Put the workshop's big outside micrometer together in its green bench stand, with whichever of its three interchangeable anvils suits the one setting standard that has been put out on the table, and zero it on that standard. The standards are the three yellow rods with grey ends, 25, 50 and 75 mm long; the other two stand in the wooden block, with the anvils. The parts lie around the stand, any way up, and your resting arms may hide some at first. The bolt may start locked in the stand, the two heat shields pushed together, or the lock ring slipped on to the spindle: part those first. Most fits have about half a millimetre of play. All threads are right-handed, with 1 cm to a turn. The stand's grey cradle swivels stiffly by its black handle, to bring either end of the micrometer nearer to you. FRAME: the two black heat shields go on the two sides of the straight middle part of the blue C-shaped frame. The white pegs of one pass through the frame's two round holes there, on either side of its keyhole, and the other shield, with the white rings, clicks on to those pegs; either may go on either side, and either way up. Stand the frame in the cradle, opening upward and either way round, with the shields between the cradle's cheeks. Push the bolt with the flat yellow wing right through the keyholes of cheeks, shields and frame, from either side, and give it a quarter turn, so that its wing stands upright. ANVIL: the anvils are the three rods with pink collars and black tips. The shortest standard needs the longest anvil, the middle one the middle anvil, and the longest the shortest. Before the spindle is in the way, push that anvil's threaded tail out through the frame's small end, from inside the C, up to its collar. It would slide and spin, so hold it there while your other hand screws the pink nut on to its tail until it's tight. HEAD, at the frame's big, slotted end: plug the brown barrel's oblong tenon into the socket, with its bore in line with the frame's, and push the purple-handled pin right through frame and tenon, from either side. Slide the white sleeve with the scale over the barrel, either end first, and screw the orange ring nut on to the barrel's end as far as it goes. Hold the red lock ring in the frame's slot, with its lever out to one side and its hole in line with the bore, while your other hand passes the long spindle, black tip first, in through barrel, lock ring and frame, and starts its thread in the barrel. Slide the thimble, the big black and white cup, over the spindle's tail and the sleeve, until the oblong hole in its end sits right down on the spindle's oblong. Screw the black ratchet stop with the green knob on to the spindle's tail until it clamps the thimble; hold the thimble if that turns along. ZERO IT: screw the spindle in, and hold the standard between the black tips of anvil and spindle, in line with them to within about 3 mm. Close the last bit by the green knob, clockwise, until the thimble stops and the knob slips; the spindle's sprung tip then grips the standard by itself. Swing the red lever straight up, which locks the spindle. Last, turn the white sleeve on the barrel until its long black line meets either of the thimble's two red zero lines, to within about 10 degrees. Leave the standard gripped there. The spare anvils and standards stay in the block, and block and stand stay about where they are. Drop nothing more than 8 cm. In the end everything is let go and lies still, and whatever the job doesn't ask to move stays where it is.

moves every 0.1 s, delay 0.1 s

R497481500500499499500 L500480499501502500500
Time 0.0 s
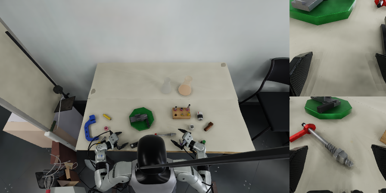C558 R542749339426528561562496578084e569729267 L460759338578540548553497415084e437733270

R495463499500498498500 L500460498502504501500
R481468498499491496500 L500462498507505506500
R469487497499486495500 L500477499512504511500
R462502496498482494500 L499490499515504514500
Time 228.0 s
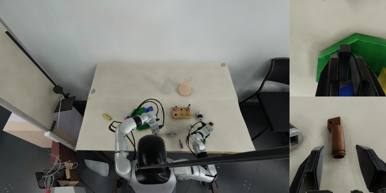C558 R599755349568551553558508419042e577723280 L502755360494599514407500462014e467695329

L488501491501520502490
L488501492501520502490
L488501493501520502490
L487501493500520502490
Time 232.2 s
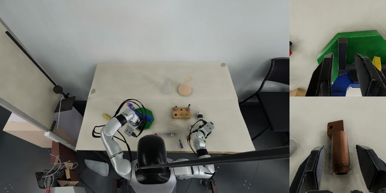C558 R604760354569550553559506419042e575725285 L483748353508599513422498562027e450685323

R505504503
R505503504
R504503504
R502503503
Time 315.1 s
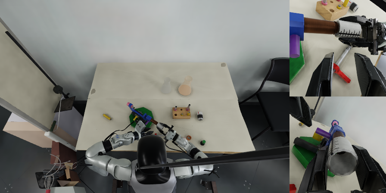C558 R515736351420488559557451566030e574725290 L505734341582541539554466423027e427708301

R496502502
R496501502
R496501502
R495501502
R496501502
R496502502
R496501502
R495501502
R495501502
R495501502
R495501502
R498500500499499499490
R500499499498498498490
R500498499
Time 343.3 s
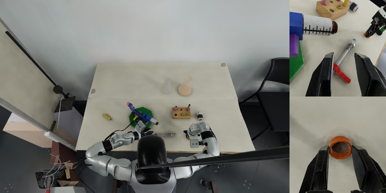C558 R569762337501600500400501498028e579706302 L505734341582541539554466423027e427708301

R499489499
R500478499
R485474498502502504490
R471478495504505507490
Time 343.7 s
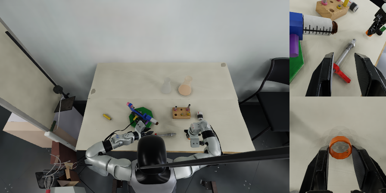C558 R568758337500600500400500499028e580703302 L505734341582541539554466423027e427708301

R466484494504505509490
R463488497506506511490
R461490501508507513490
R467490503508506511490
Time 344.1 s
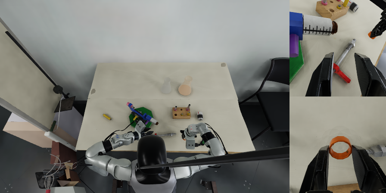C558 R557753334490599504401490505028e581698298 L505734341582541539554466423027e427708301

R468489508511506512490
R467489511513506514490
R467489515516505515490
R471489519518504514490
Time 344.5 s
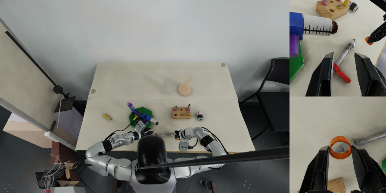C558 R545751335473595516405471511028e582697295 L505734341582541539554466423027e427708301

R475489520519503513490e501497494
R477489521519502513490e501499495
R481489519519501513490
R483491518518500513490
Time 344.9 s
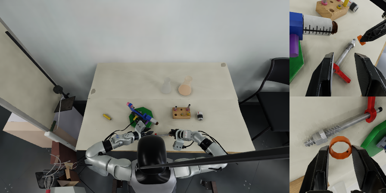C558 R535748340457584535412452507028e583698292 L505734341582541539554466423027e427708301

R484488519520499513490
R485487519520499512490
R488487516520498511490
R489486516521497511490
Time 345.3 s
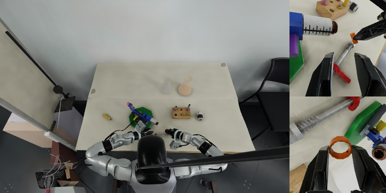C558 R529746345444566550422437495028e583702290 L505734341582541539554466423027e427708301

R491487513521497511490
R493487512521497510490
R495488510521497509490
R495488509521496509490
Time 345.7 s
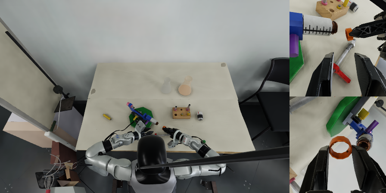C558 R525742348433543560434428477028e583708287 L505734341582541539554466423027e427708301

R496490505520496508490
R496492502520496508490
R497492499520495507490
R497493497520495507490
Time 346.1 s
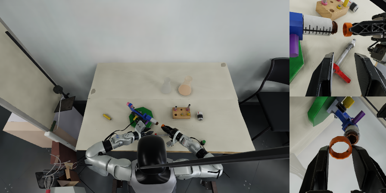C558 R522739350425519564446428457028e581715284 L505734341582541539554466423027e427708301

R495496499515496504490
R494498502510498502490
R493498503506498501490
R493498503505498501490
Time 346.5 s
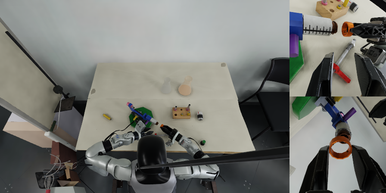C558 R521737350422503562453432444028e578720283 L505734341582541539554466423027e427708301

R492498503505499501490
R492498504505499501490
R495498503504499500490
R498499502
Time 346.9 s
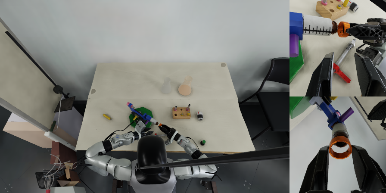C558 R518737351421498561455435439028e577723285 L505734341582541539554466423027e427708301

hold
hold
R499498500
R499498500
R499498500
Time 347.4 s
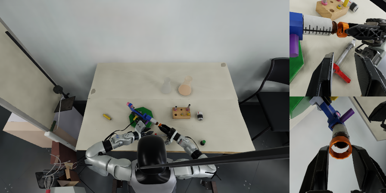C558 R518737351420498560455435439028e576723285 L505734341582541539554466423027e427708301

hold
hold
hold
hold
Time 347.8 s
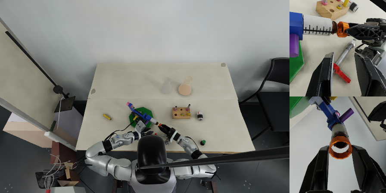C558 R518737351420498560455436438028e576723285 L505734341582541539554466423027e427708301

hold
R499499502
R498498503500501501490
R498499502
hold
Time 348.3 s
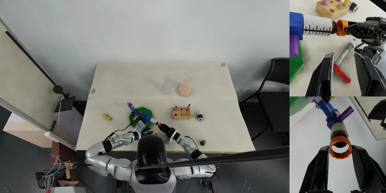C558 R517736352421497561455436438028e576724286 L505734341582541539554466423027e427708301

R498501501
R497500502
R495501503
R495503503
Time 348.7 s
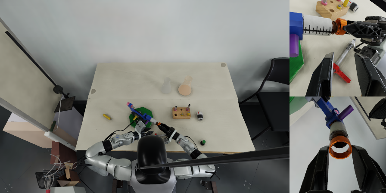C558 R516735352421496561455436438028e576724286 L505734341582541539554466423027e427708301

R495503503
R494503504e500498509
R494503503e501498508
R496503501
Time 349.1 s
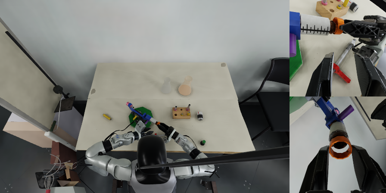C558 R515736353421497561455437437028e575724288 L505734341582541539554466423027e427708301

hold
R501502501
R501502501
R502501501
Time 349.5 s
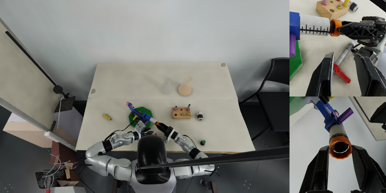C558 R514736353420497561455436438028e575724289 L505734341582541539554466423027e427708301

hold
hold
hold
R499500500499502499490
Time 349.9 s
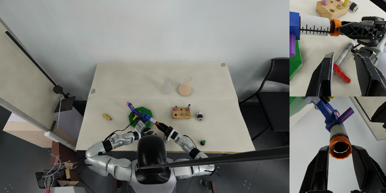C558 R514736353421497561455435438028e575724289 L505734341582541539554466423027e427708301

R497499500499503498490
R497499499
R497500498
R499500498
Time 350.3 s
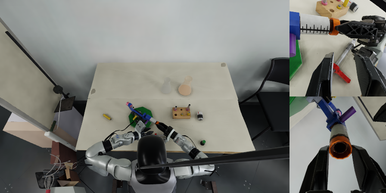C558 R514736354423499563452435441028e575724289 L505734341582541539554466423027e427708301

R498500498
R498500498
R499500498
R499500498
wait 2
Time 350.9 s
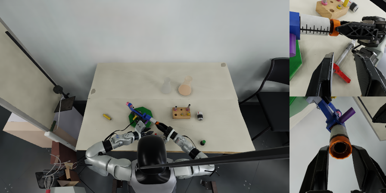C558 R514736354422499563452435440028e575724289 L505734341582541539554466423027e427708301

hold
R500500500494500505490
R500499500488499510490
R500499500483499513490
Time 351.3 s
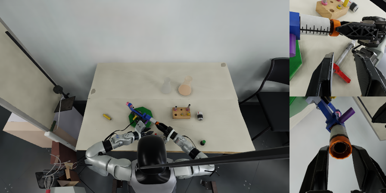C558 R514736353422499563454433442028e575724288 L505734341582541539554466423027e427708301

R500499501483499514490
R500498501478500519490
R500498502472500524490
R500498502468500528490
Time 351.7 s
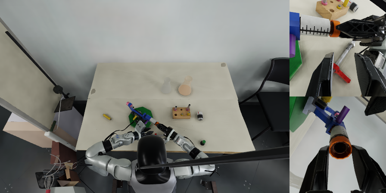C558 R513736353422500563468414461028e576724289 L505734341582541539554466423027e427708301

R500498502467499529490
R501498502467500529490
R500498502467500529490
R500498502467500530490
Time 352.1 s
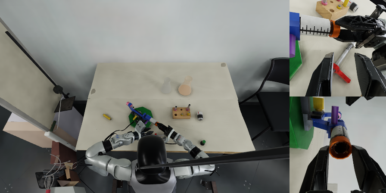C558 R513737353422501563498400499028e576724289 L505734341582541539554466423027e427708301

R500498502467500530490
R501497503467500530490
R501497503467500529490
R500497502467500530490
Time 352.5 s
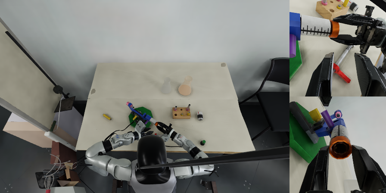C558 R513737354422502563529412539028e575725289 L505734341582541539554466423027e427708301

R500497502467500530490
R500498502467500530490e500500502
R501499502467500530490
R501500502467500529490
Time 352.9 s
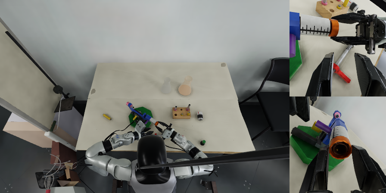C558 R513737354421501562552448568028e574725289 L505734341582541539554466423027e427708301

R501499502467500529490
R500499501467500529490
R499498501467500530490
R500498501467501530490
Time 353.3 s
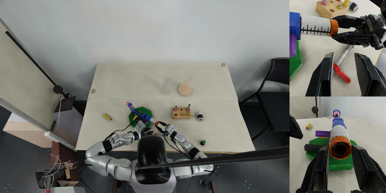C558 R513737354421502562562498579028e574725289 L505734341582541539554466423027e427708301

R500498501466501530490
R500499501467500529490
R500498501467500529490
R500498502467500529490
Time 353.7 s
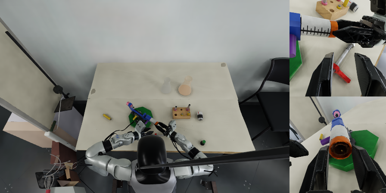C558 R512737354421501562554548569028e574726289 L505734341582541539554466423027e427708301

R500498502467501530490
R500498502479501520490
R502498502490501510490
R503499503497501503490
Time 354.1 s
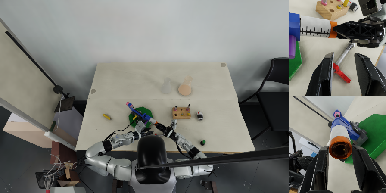C558 R512736353421500561537580547028e574726289 L505734341582541539554466423027e427708301

R502499503
R503499503
R502499503
R502499503
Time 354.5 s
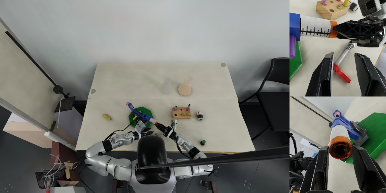C558 R512736353421500561535582545028e574726289 L505734341582541539554466423027e427708301

R502499502
hold
hold
hold
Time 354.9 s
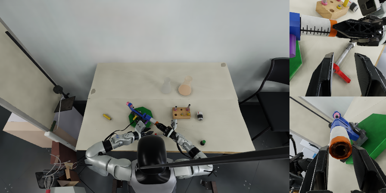C558 R512736354421500562536582545028e574726289 L505734341582541539554466423027e427708301

hold
R500500500500500500519
R500500500500500500519
R500500500500500500515
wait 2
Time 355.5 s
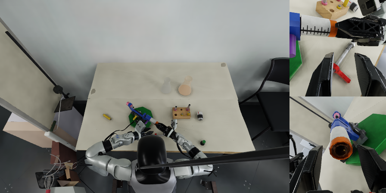C558 R512736354421500562535582545046e574726289 L505734341582541539554466423027e427708301

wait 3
R500501499500501499500
R500501499514501487500
R500501498527501476500
R499501497536500468500
R498500497539500466500
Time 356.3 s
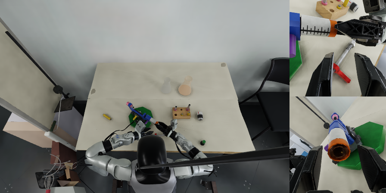C558 R513736355423501563549565558046e574726289 L505734341582541539554466423027e427708301

R498500497540500466500
R498501497539500466500
R499502498539500466500
R498502498539500466500
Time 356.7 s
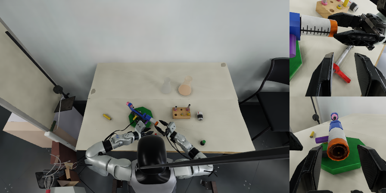C558 R513736354423500564564508577046e574726289 L505734341582541539554466423027e427708301

R498502498539500466500
R498502497539500466500
R498502497525500477500
R498502498512499489500
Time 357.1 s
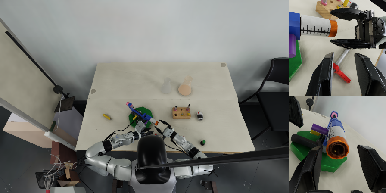C558 R513736354423499564556450567046e574726289 L505734341582541539554466423027e427708301

R499501499503500497500
hold
hold
hold
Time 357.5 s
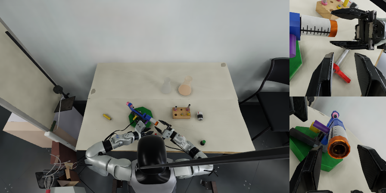C558 R513736354423499564553443563046e574725289 L505734341582541539554466423027e427708301

R498501500
R497500500501500500500
R498500500
hold
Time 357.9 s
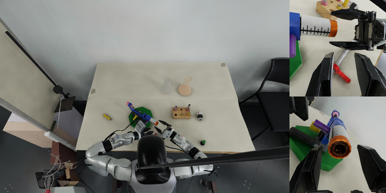C558 R513737354423499564552442563046e574726289 L505734341582541539554466423027e427708301

R499499500501500500460
R499499500501500500460
R499500500500500500469
R499500500500500500473
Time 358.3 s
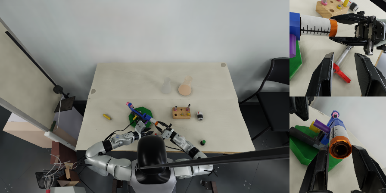C558 R513737354423499564552442562028e574726289 L505734341582541539554466423027e427708301

R499499500500500500473
R499499500500500500473
R499500500496500504490
R500500500493500507490
R500500500484500514490
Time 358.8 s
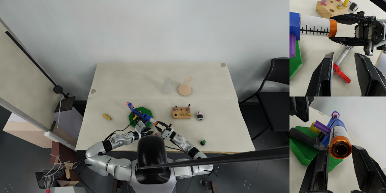C558 R512736354423499564553444563028e574726289 L505734341582541539554466423027e427708301

R501501500478499519490
R501501500474499522490
R501501500473499523490
R500501499472500523490
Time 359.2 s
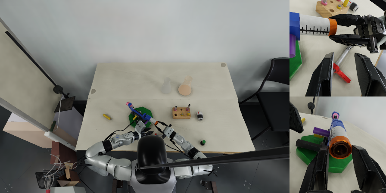C558 R512736354423499564561473574028e574726289 L505734341582541539554466423027e427708301

R500501499472500523490
R501500499473499523490
R500501499473499524490
R499501498472498525490
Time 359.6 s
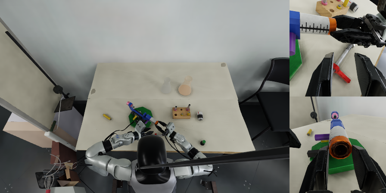C558 R513736355424501564564513576028e574726289 L505734341582541539554466423027e427708301

R499500497472499525490
R499501497481499517490
R499501497490499509490
R499501497496499504490
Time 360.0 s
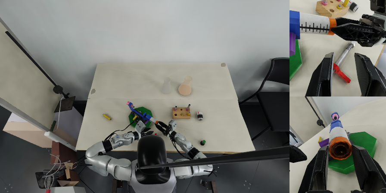C558 R513736355423501564557546568029e574726289 L505734341582541539554466423027e427708301

R499501497497499502490
R498501497498499502490
R499502497
R499501497
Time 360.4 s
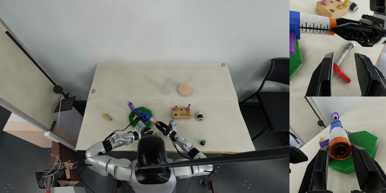C558 R513736355423500564557548567029e574726289 L505734341582541539554466423027e427708301

R499501498
R499501498
R499501498
R499501498
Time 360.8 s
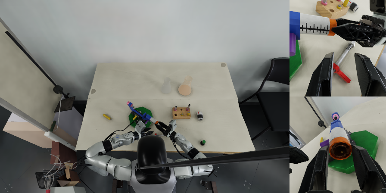C558 R513736354423500564556549567029e574726288 L505734341582541539554466423027e427708301

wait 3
R500501500500499499514
R500501500500499499513
R501501501500500499510
R503498504
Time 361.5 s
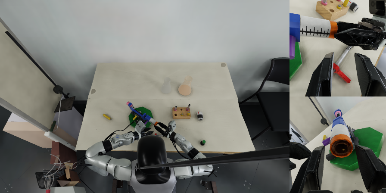C558 R511737353421501562554550568040e574726288 L505734341582541539554466423027e427708301

R503498504
R503498503
R502498502
R501499502
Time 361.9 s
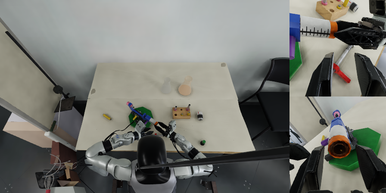C558 R512737353422501563555550567041e574726288 L505734341582541539554466423027e427708301

R500499502
hold
hold
hold
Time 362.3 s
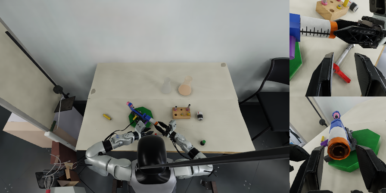C558 R512736354422501563555549567041e574726288 L505734341582541539554466423027e427708301

hold
R506500495 L502501498505507499500
R512500490 L503503497510513498500
R513499488 L503505498513517498500
R510496490 L503506497514518498500
R508498492501497500500 L503506497514518499500
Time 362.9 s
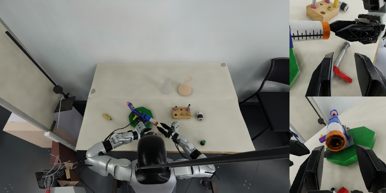C558 R516737351423502564556549567041e576724286 L506735340589535530540473412027e428709301

R508500493501495498500 L502506496514518500500
R510504494502491493500 L502506496513519501500
R513509495502489489500 L502506496513519502500
R515511495503486487500 L502505497514519502500
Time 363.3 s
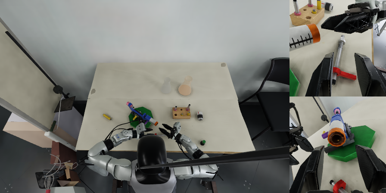C558 R519737349418504558553544572041e578721285 L508737339594531514519488402027e429712303

R515512495504485486500 L502505497514519503500
R517514495504485484500 L502505497513519503500
R517515495503485484500 L502506497513518504500
R517516494502485484500 L502506497513518505500
